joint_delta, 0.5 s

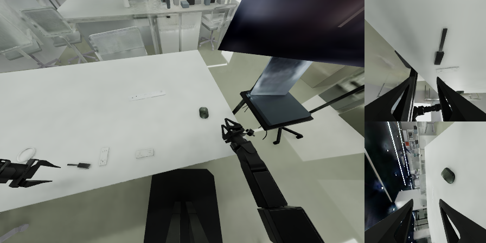R joints 17 15 3 -99 -104 0 12, 480 -216 164, 94 29 -16, -17 -1 -99, 54. L joints -20 -65 -2 57 113 41 -71, 236 625 104, -5 -42 -90, 100 -8 -1, 54. Torso joints 20. Base. Camera 218 22 650, 49 -1 -87, 0 -100 1

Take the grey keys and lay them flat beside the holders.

R500500500500500500500502 L492494507507503500500501
